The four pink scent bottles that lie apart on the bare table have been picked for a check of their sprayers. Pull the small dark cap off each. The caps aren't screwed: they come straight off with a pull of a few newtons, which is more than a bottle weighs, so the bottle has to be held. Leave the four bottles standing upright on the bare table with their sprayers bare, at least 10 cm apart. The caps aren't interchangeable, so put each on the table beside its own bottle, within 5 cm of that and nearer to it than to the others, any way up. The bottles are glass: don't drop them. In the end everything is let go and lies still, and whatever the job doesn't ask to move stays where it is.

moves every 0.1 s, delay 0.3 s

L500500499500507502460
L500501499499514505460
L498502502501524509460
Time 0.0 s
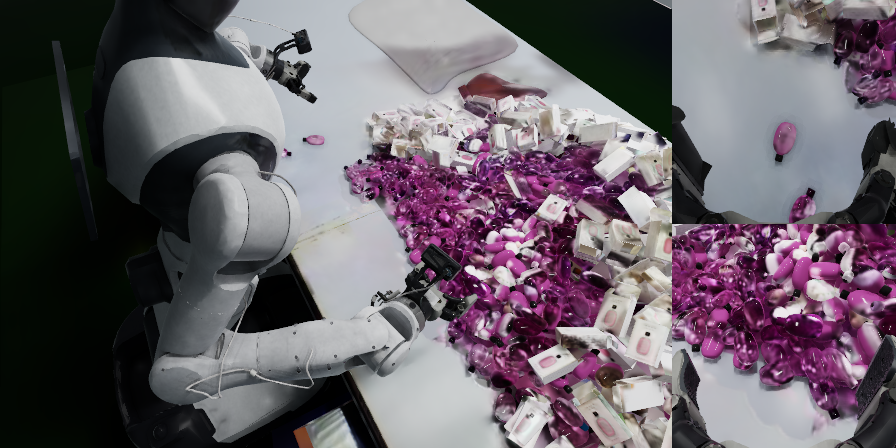C555 R559682346571531564567500426120e435661298 L482674500579559515519500402114e377660444

L498503503502533512475
L497506506504536513487
L497509505505536513500e500444585
L497511503506536512500e507438577
L494514503508536513500
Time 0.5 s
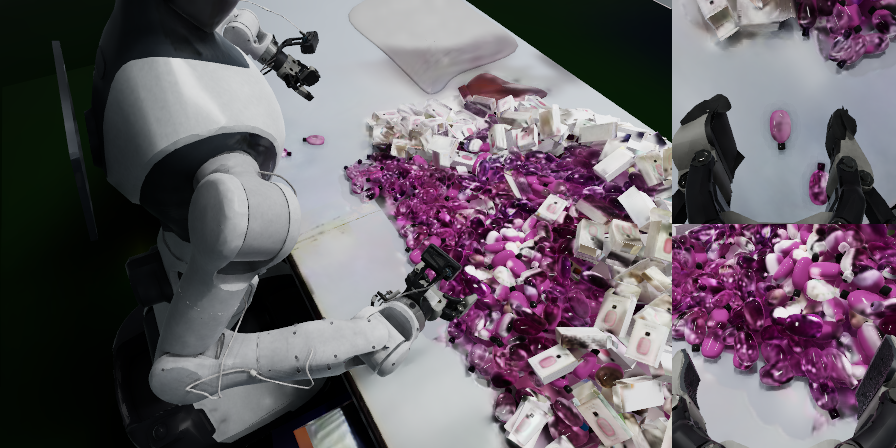C555 R559682346571531564567500426120e435661298 L482676498566572477467500405064e377647470

L495514502509536511500
L487520500516536510500e538378555
L480518507514527509500e532409533
L476512517510517508500e523428519
L476506522506511507500e519439513
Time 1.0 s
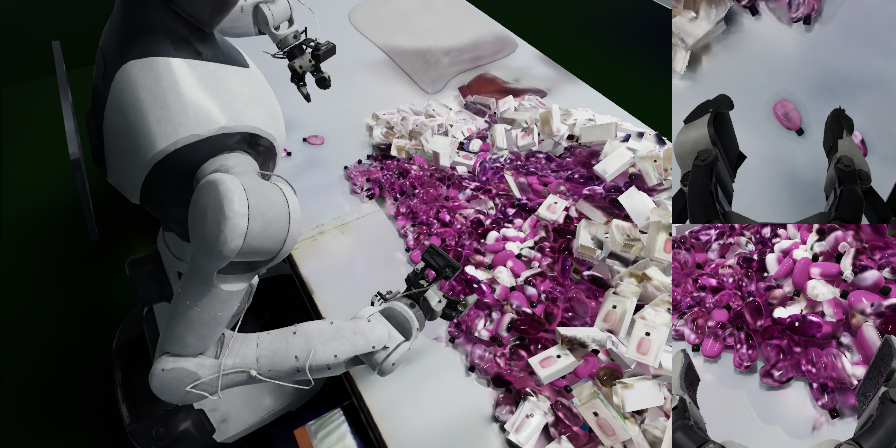C555 R559682346571531564567500426120e435661298 L486680494543581459428503430064e382620498

L477502523502509507500e525436511
L479506522505521509500e552420511
L480511520510534510500e569422510
L477516523516547511500e581421508
L470518534524557511500e587416503
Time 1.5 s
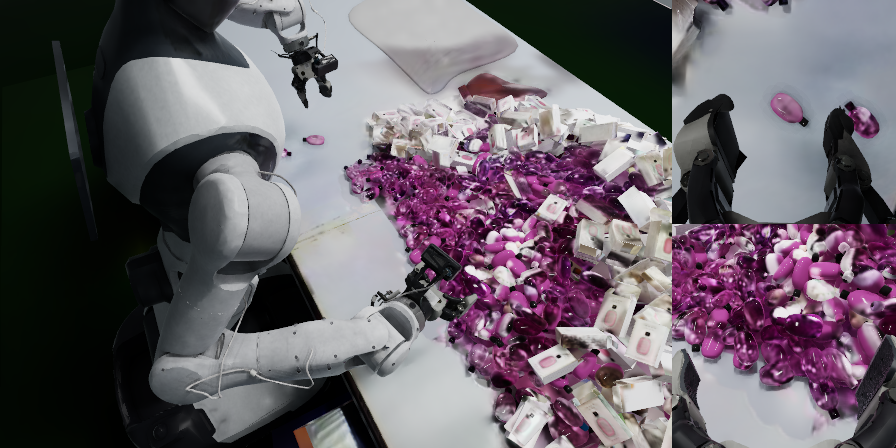C555 R559682346571531564567500426120e435661298 L484684493532585458418504444064e392604505

L464518544531565510500e588412498
L460518552536569509500e584413492
L456517558539572507500e573419487
L458514559538570504500e558431484
L466512547531563500500e538451485
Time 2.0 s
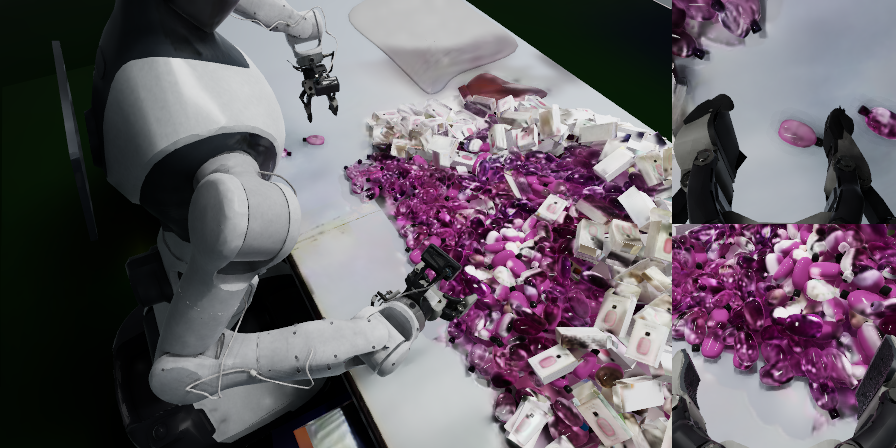C555 R559682346571531564567500426120e435661298 L487694484514589456401509486064e409596508

L480512524520551497500e520475490
L490516503511540494500
L497517497508536491500
L496517497506536490500
L496517497505536490500
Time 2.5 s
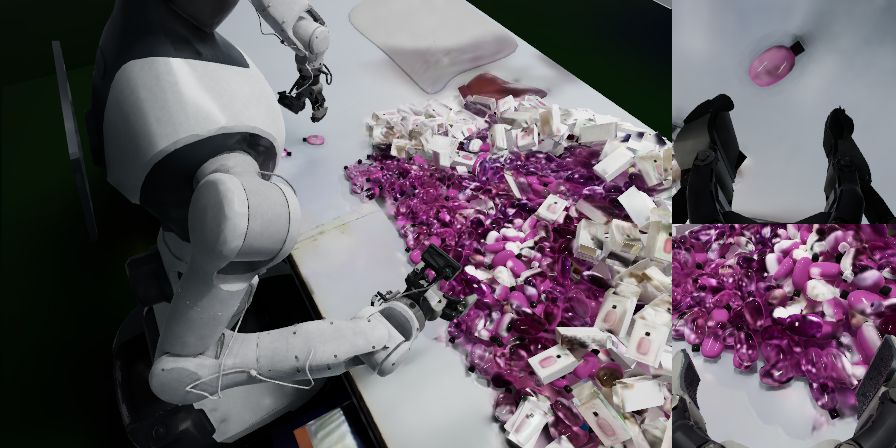C555 R559682346571531564567500426120e435661298 L476702500498600498433500575064e426579504

L496517498504536489500
L497517497502536488500
L495514498500525492500
L494509500500515496500
L498504501500507498500e514495495
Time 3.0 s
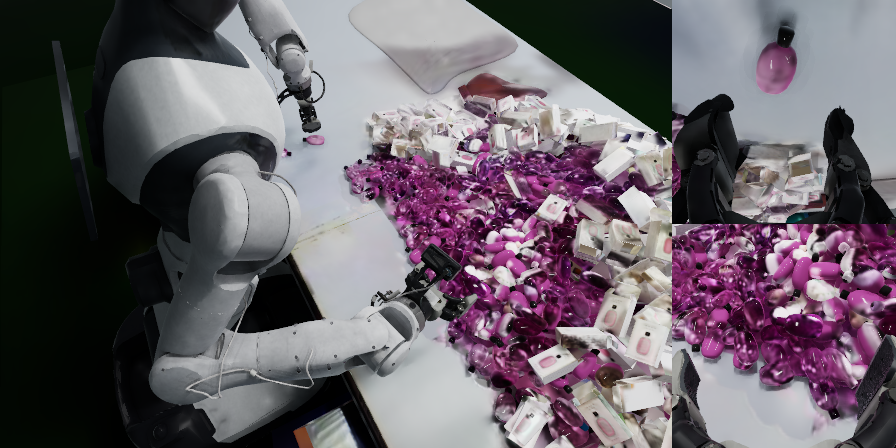C555 R559682346571531564567500426120e435661298 L476711499521598501496500600064e428578504

L498502500e514495495
hold
hold
hold
hold
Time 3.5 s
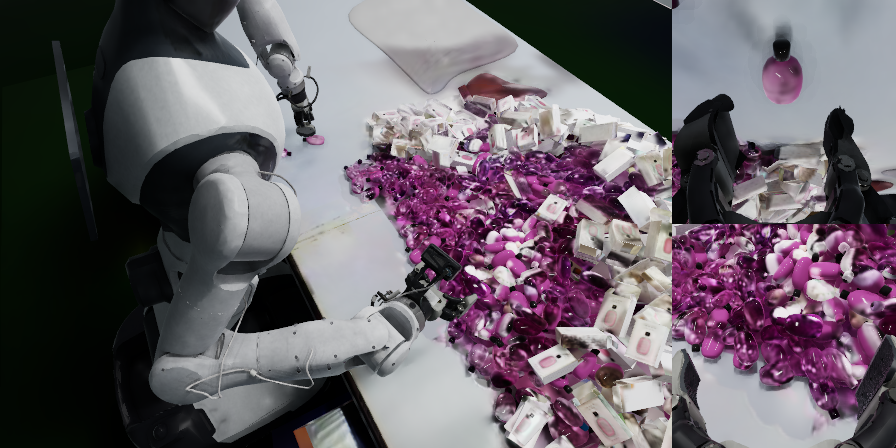C555 R559682346571531564567500426120e435661298 L475713499524597498508500600064e432579503

L502506500
L504513500
L504521499e527513495
L505525499500499501500e532516493
L502525499
L503523498
L503516498
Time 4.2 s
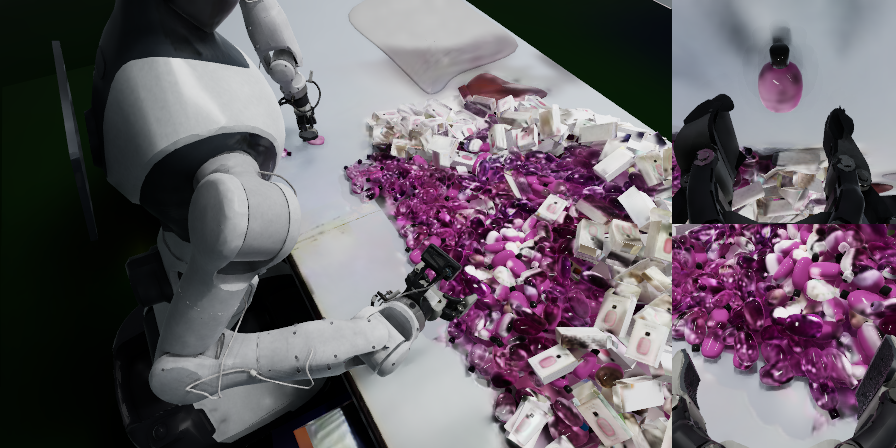C555 R559682346571531564567500426120e435661298 L477720500525597498508500600064e437582502

L501510498e514507495
L500505499500500500460e511502495
L499502500500500500460
L498501500500500500460
L499501500500500500463
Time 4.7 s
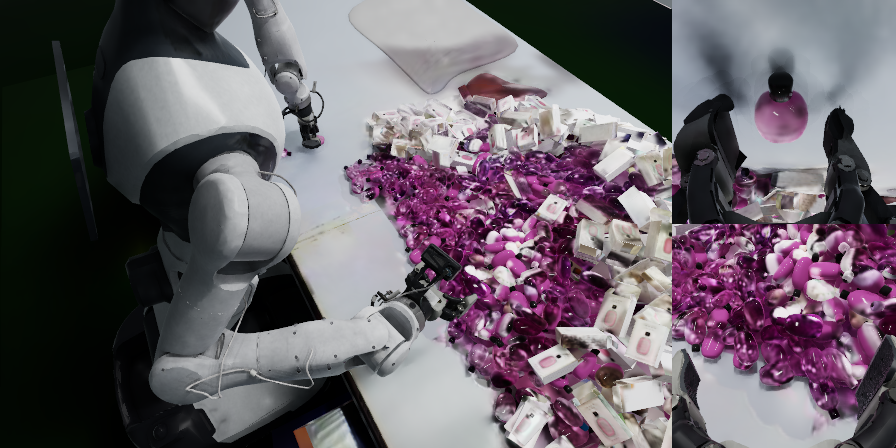C555 R559682346571531564567500426120e435661298 L479726499524597498508500600052e444588501

L499501500500500500463
L499501500500500500463
R500500500500500500460 L499493499495495503490
R500500500500500500460 L498485498490490506490
R492501510501498501460 L503474494483482509490
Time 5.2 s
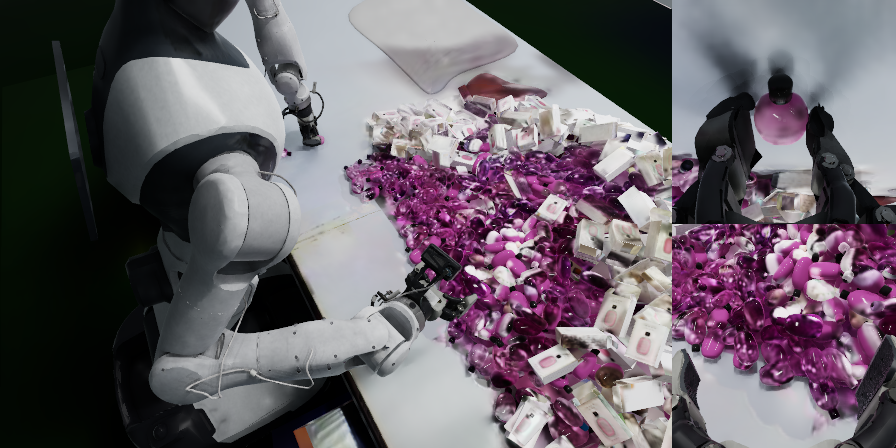C555 R559682346571531564567500426120e435661298 L478726499525597498508500600037e444587500

R484501520501497502460 L505468488477476512490
R469502537502494505460 L508470482474475512490
R460503548502491506471 L508475478474475512490
R455503554502489506487 L506482472474475513490
R454503555501489507500 L505487468474475514490
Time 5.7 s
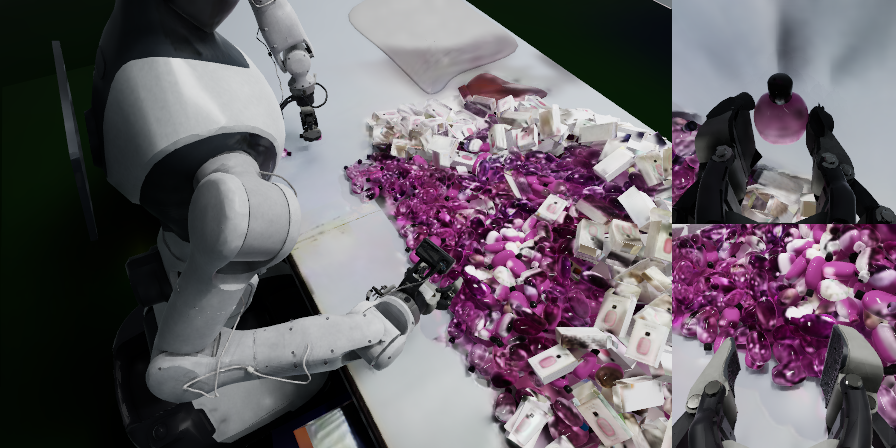C555 R553682353567532567570503429048e433660299 L477715492511595470471532590037e439585502

R454502555501488506500 L504492464474475514490
R455502555500487505500 L503495462474474513490
R455503555499486505500 L502498460474473513490
R455502555499486505500 L501500459473473513490
R456501555498485503500 L501501459473473512490
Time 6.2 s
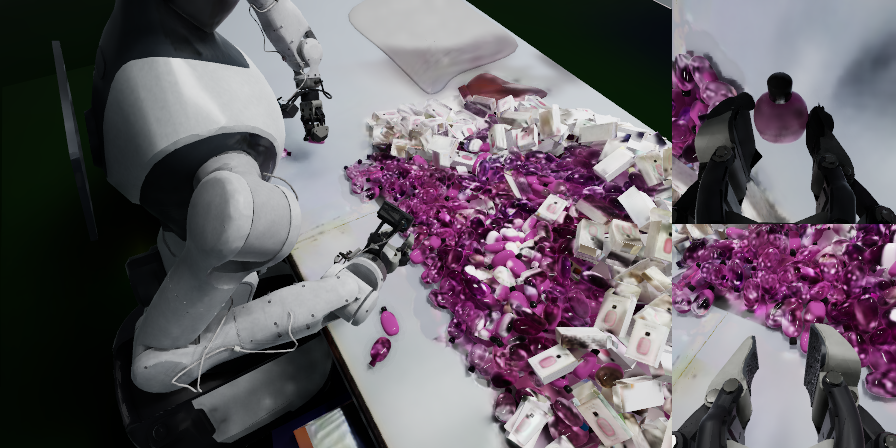C555 R531684380548538579583511445036e427658302 L481708475513574434427553544037e435593504

R457500556497484502500 L500503460474472512490
R457501556495483502500 L500503460475471512490e477531503
R457502556494483501500 L499503462475471511490e474531502
R457502557492482499500 L500502467476469510490
R457503557491480498500 L500503470478468510490
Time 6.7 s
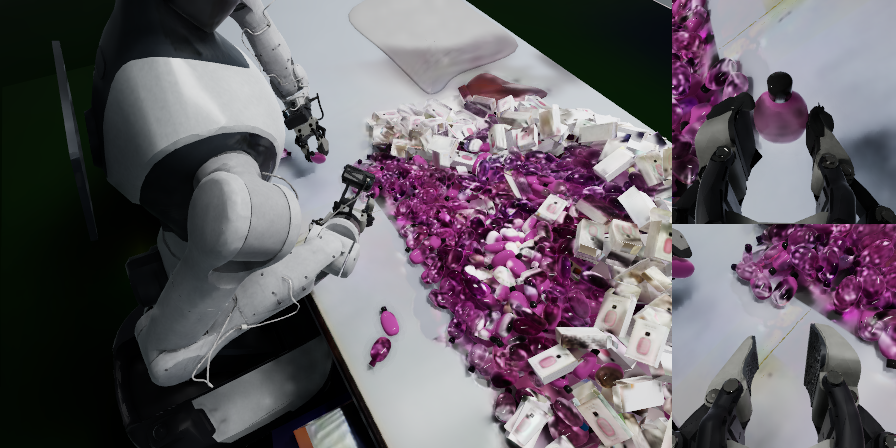C555 R508687407522547585594514468036e430662307 L484708455541544420412541477037e429607506

R460505557487477495500 L499502476479467509490
R463508556484475492500 L498501481480467509490
R477504541488481492500 L496501488486476507490
R490502524492487494500 L496499492491485504490e483513497
R498502509496494497500e517504511 L500498498496492501490e488507498
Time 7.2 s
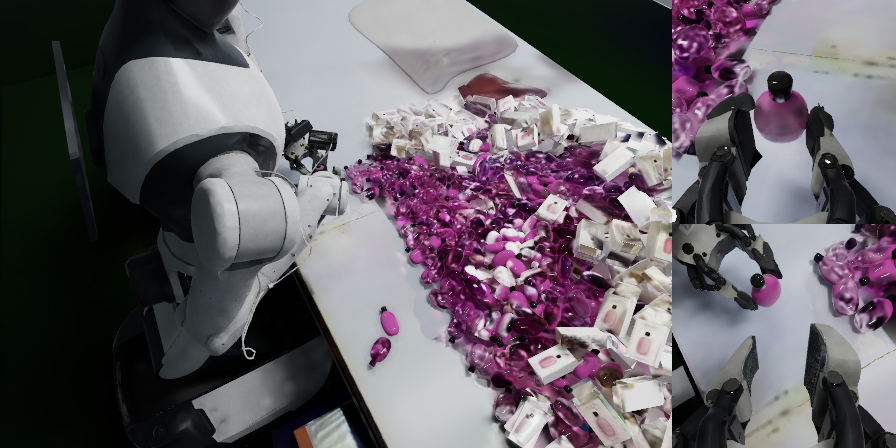C555 R486692433495566575600505502036e442671322 L486709444578526443440509421037e419619506

R500499505e510502502 L500499499498497500490
hold
hold
hold
hold
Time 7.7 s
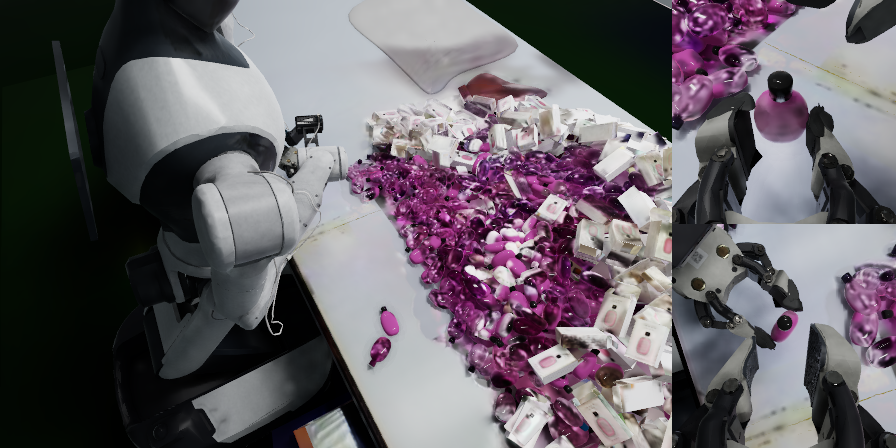C555 R484693439491571570599501513036e451674332 L485709442584525452451500413037e414624504

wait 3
R500504503500496500500
R501508507500492500500
R503512508499489499500
R503514509499488499500e539505500
R503514508499493499500e538504495
R504514505499497498500
R500508503
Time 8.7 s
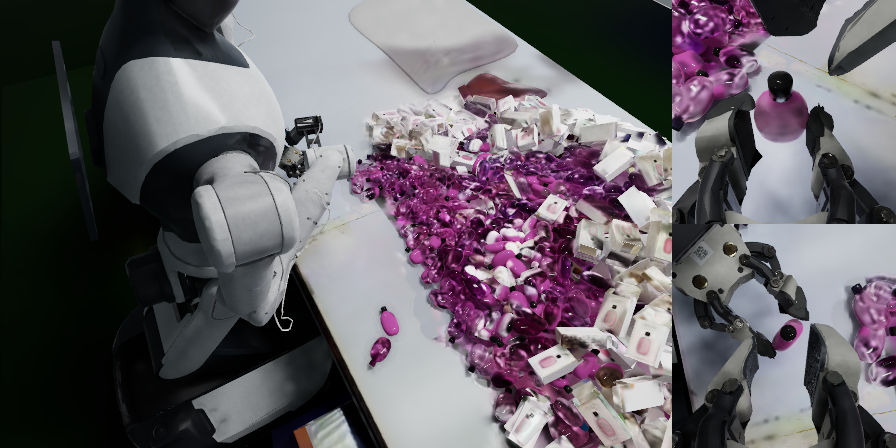C555 R483696443480570568596502527036e457675334 L485709442585524452451500413037e414624504

R500506501
R500503501500500500464e511500496
R500501500500500500464e511500496
R501500499500499499477
R500500500500499499487
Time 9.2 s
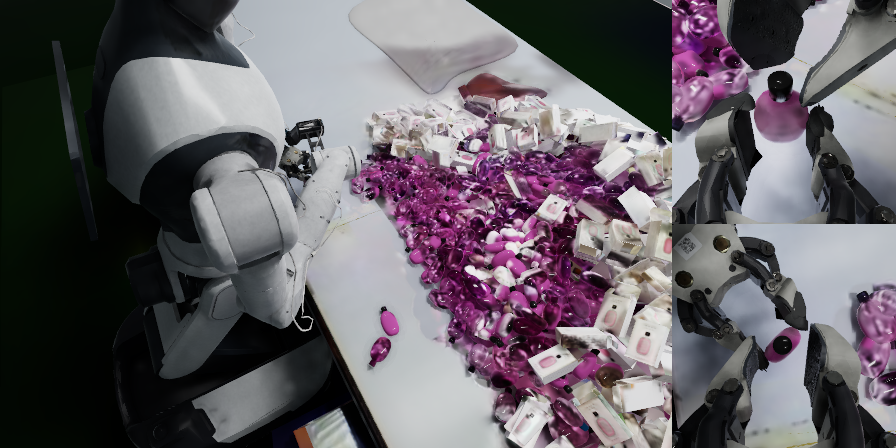C555 R483701444479571567596501529023e465676333 L485709442585524452451500413037e414624504

R500500500500500499487
R500500500500500500487
R500498500
R500496500
R500492500
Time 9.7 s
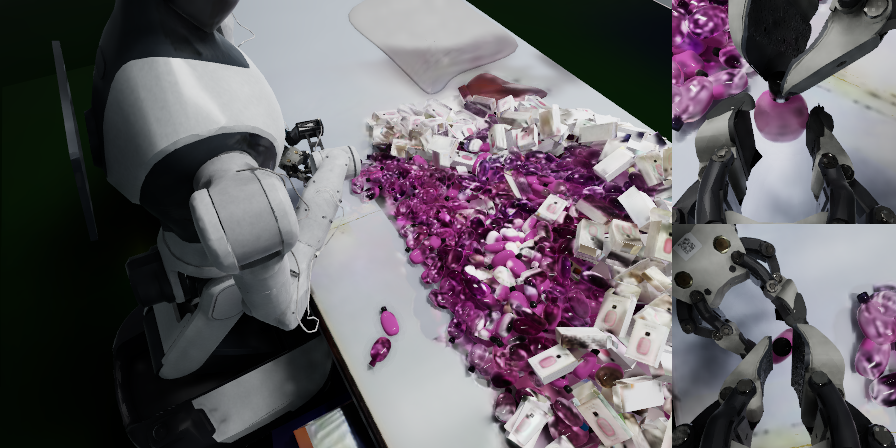C555 R484701444479571567595500530013e468676332 L485709442584524452451500413037e414624504

R500488501e510500500
R500484502e513500501 L500501502
R500484501
R507489490499500499490
R512494480498501499490
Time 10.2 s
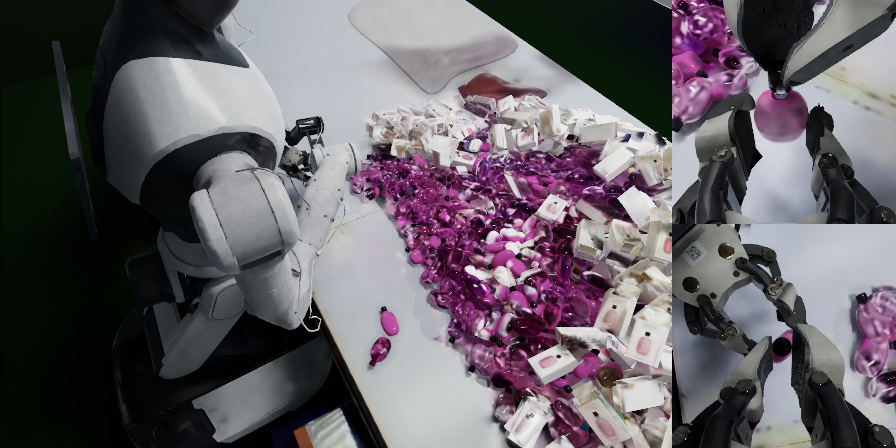C555 R483697444478571567596501530013e469676331 L485709442585524452451500413037e414624504

R522517464494502497490e517498469
R525536455491503497490e518497459
R524556460486504496490
R515564472484505496490
R505553485485504497490
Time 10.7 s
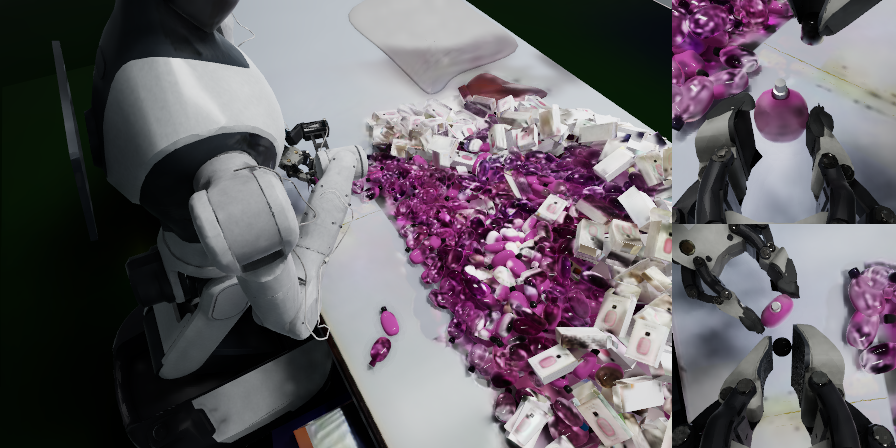C555 R491701431482577562596500528013e474675325 L485709442585524452451500413037e414624504

R499536493489503498490
R498520501495501499490e506500505
R498515502e508499500
R501510501
R501508500
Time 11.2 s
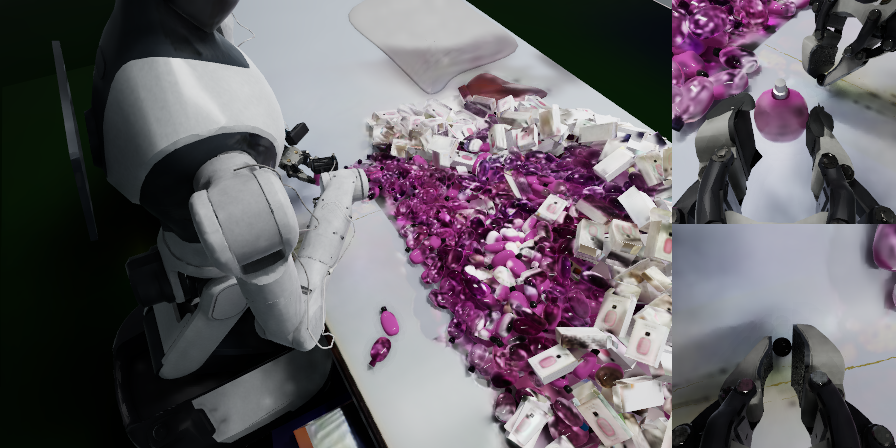C555 R495723424490589545598500521013e476675321 L485709442585524452451500413037e414624504

R501504500500500500522
R500501500500500500522
R500498500500500500518
R500496500
R501487499e508498496
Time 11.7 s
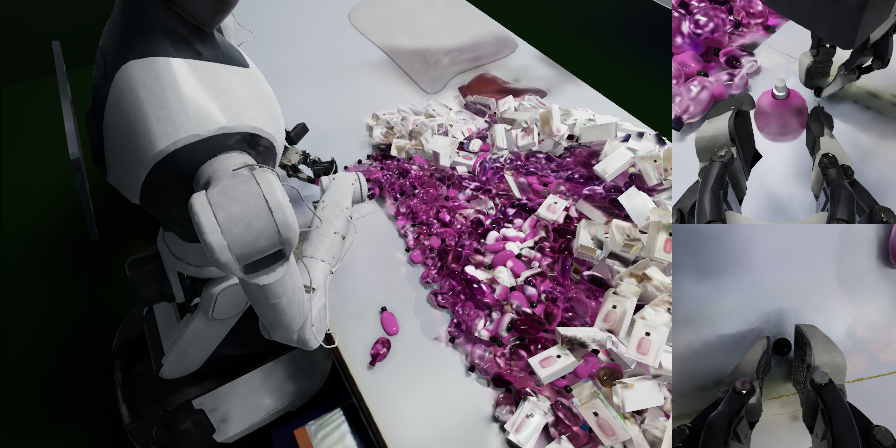C555 R495726424490589545598500521030e478675320 L485709442585524452451500413037e414624504

R502480497502500500500e510497493
R505465493506498500500 L502501491
R505454489509498502500 L505502482
R508449485514496503500 L508504468500500501490
R509450482518495504500e513486457 L510506462
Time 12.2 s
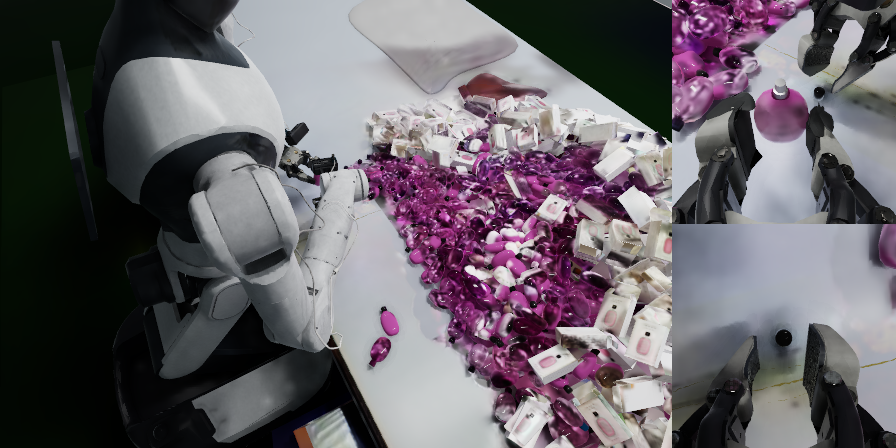C555 R495718422488587547597501523034e480673316 L485709442585524453451501413037e415625504

R509465484515497502500e511485462 L508507465
R507479487510497501500 L505509474
R501491494505498501500 L502510487e501512494
R502498497 L501508494e498508496
L500504498
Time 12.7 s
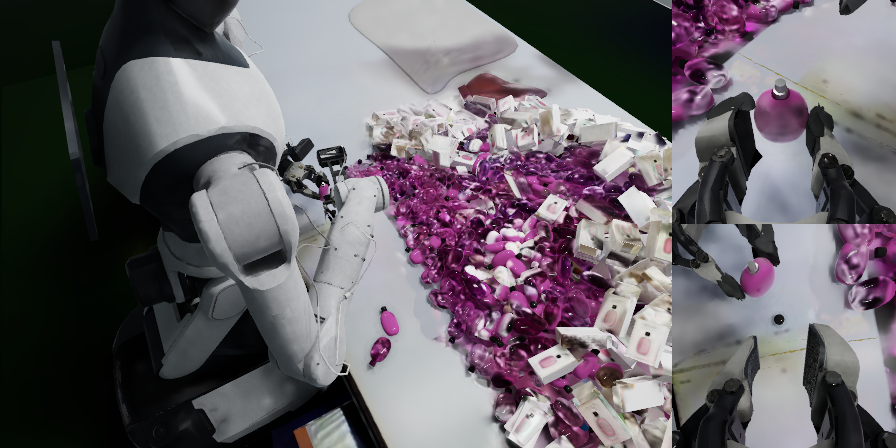C555 R498698416479572566595501530034e484669303 L489712427585525453451501413037e420631501

L500501498
hold
hold
hold
hold
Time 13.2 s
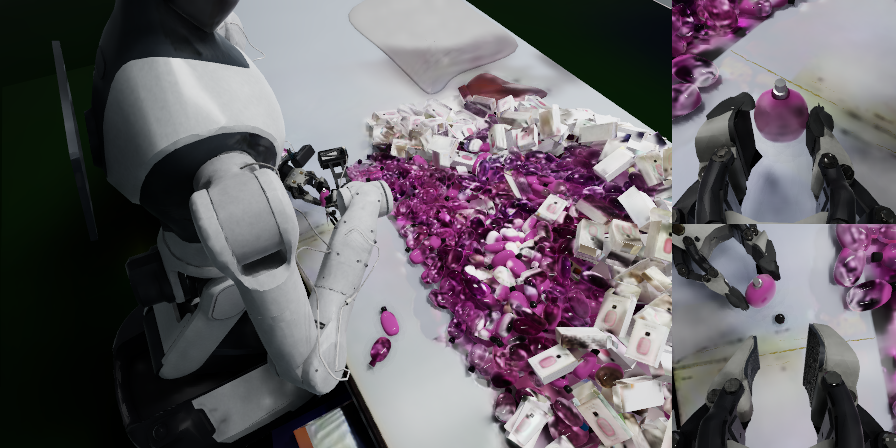C555 R498697415479571567596500530034e484668301 L489714426585525453451501413037e421634499

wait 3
L500505500
L500509500
L500511500
L500510500
L500508500
L500506500
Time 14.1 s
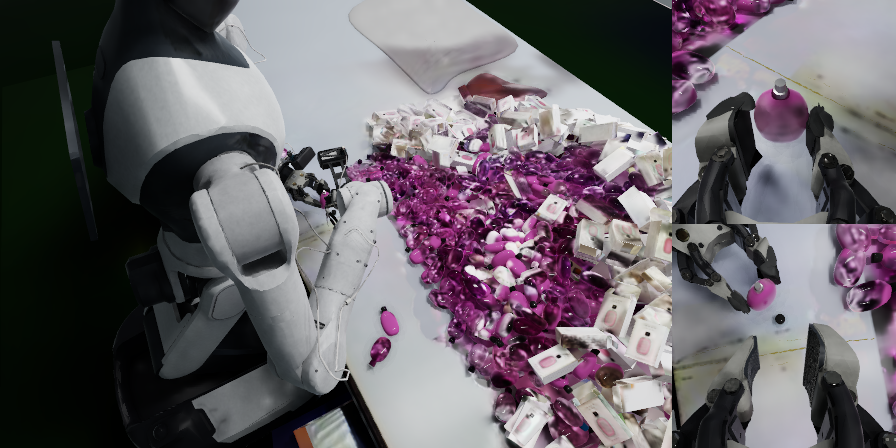C555 R498697415479571567595500530034e484668301 L489717426584525453451500413037e421636498

L500503500
L500502500
L500500501500500501527
L499499501500500501527
L499499502501500500524
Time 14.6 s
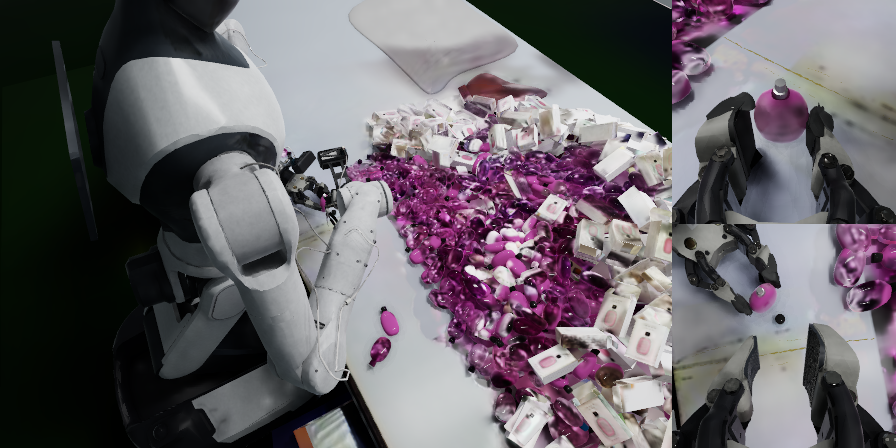C555 R498697415479571567595500530034e484668301 L489719426584525453451500413038e422637497

L498500502501500500507
L492493507503499507500
L486486512506498514500
L476475530510496523500
L468470544513495531500
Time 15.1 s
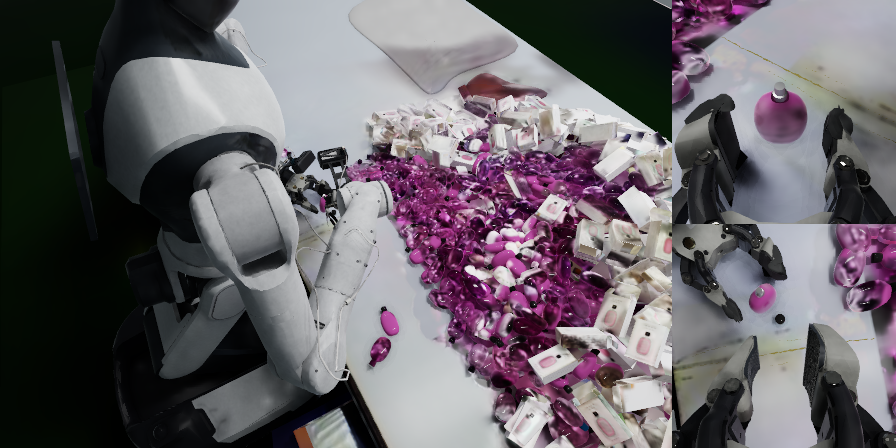C555 R498697415479571567595500530034e484668301 L488719426583530453451499413063e418632499

L467471556513494532500e430430513
L471474558512494529500e425449497
L473483565513494529500
L474487565513494529500
L477493566514494529500
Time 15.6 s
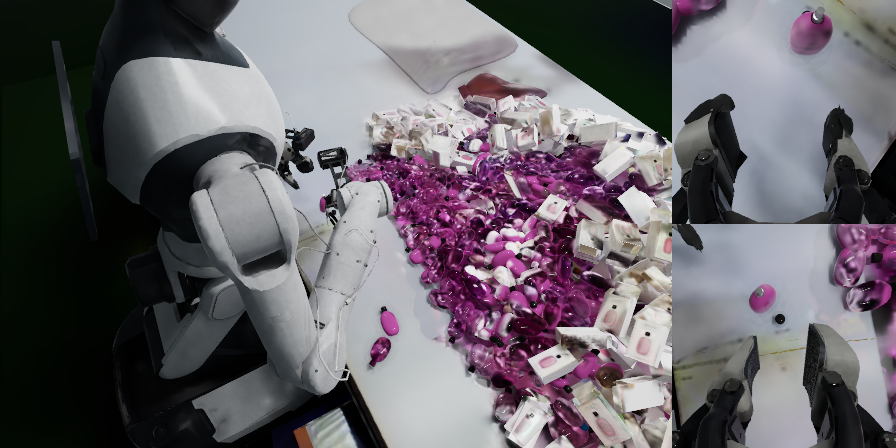C555 R498697415479571567595500530034e484668301 L470710448555578470460493409063e401608507

L477499564515494531500
L482508554515495533500
L487515543515495534500
L495515525511497524500e557515507
L500512512508498515500e539516501
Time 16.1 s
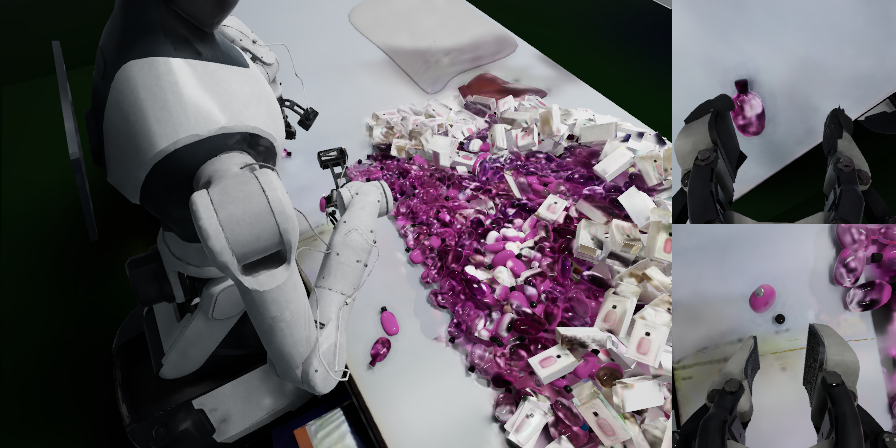C555 R498697415479571567595500530034e484668301 L454711479496600497475496403063e396602506

L498508502503499508500
L500503500
hold
hold
hold
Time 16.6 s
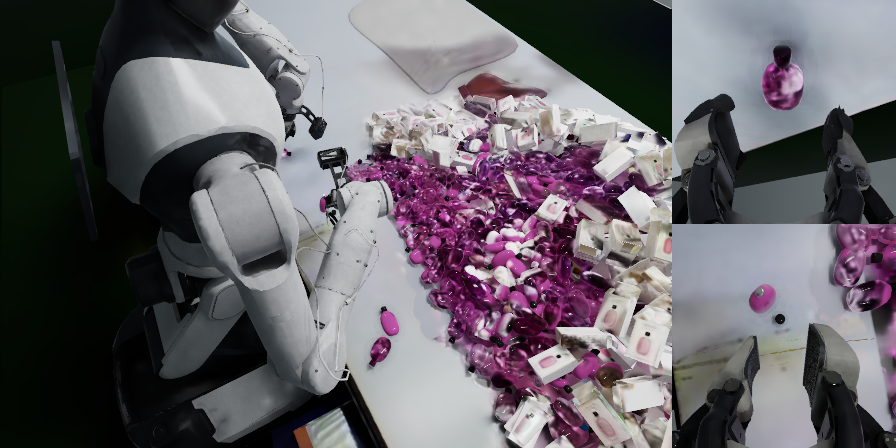C555 R498697415479571567595500530034e484668301 L454715484476597505477500403063e413605508

L498505500
L496510500
L495516501
L493520501
L493521501
L494520501
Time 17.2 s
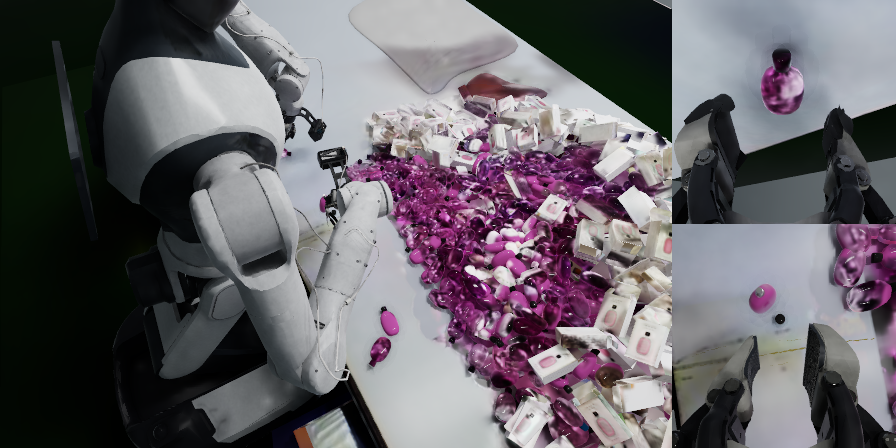C555 R498697415479571567595500530034e484668301 L453718484476597505477499403063e414606508

L496514502
L497509501
L498505501501499500460
L499502501501500500460
L500501500500500500460
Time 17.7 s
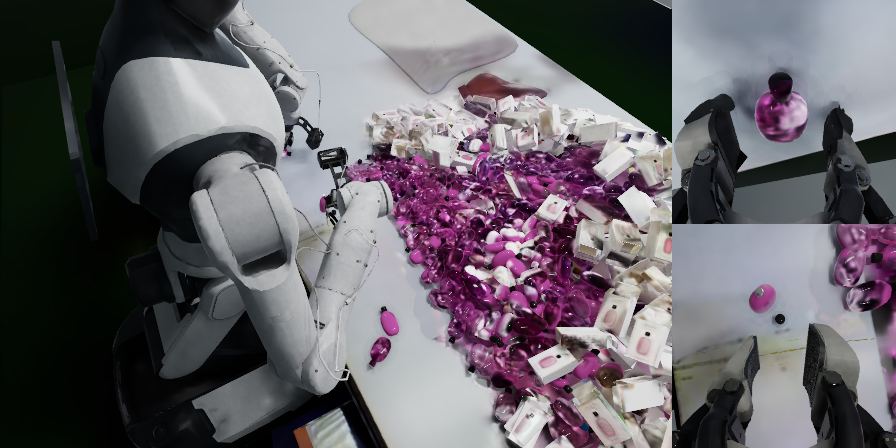C555 R498697415479571567595500530034e484668301 L451726484476597505477499403063e416609508

L500500500500500500463
L500500500500500500463
L500500500500500499463
R495498509500501502500 L501489500498500493490
R490496518501501503500 L502477499497499486490
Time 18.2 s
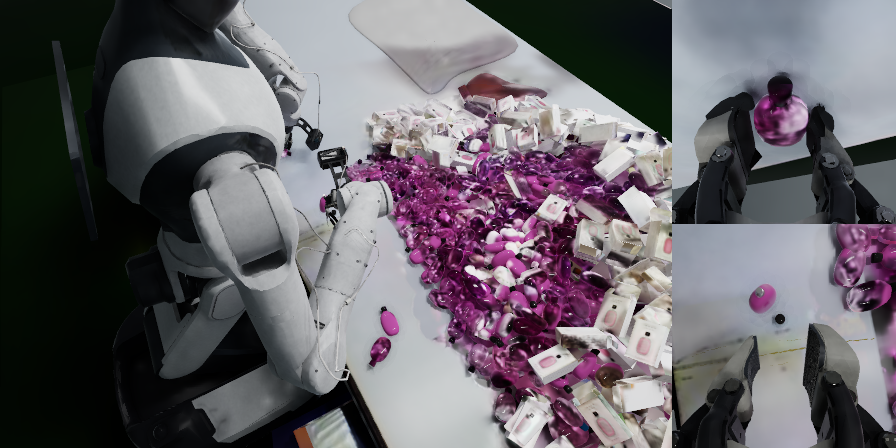C555 R498697415479571567595500530034e484669302 L450727485476597506477500403038e412608508

R481493534503502505500 L507466497495498475490
R476492543503502507500 L512460493493499466490
R472490549503501507500 L514467490492499464490
R474491549502501505500 L516476488492499464490
R473491549501501504500 L517488487492501465490
